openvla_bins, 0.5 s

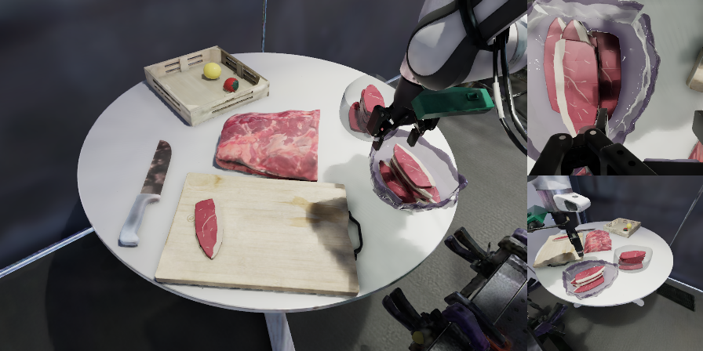R 278 -64 740, -6 70 72, -97 12 -20, 80. Camera 606, 3 -70 -71

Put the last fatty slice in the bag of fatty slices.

75 140 113 129 131 130 229
